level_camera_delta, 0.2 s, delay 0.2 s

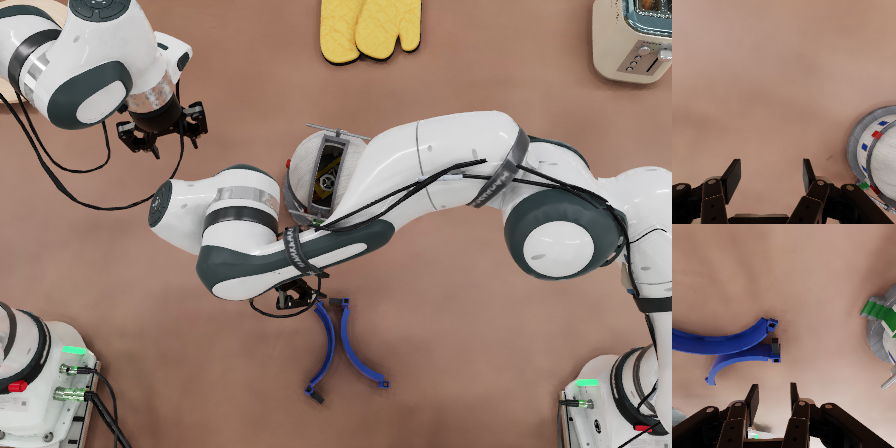R -30 976 288, 60 79 -8, 13 0 99, 36. L -284 867 505, -1 100 2, 95 0 30, 65. Camera 1090, 0 92 38, 100 0 0

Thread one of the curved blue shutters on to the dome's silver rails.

R509538497500500500501 L500500499500500500499
